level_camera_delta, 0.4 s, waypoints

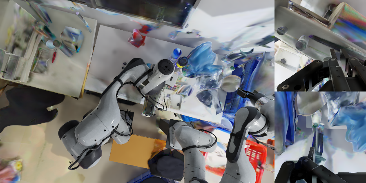R 642 952 82, 8 87 48, -98 -1 18, 88. L 118 995 148, -1 100 0, -31 0 95, 14. Camera 1326, 0 100 8, 100 0 0

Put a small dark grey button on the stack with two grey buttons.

R500500500 L402531551500466500486
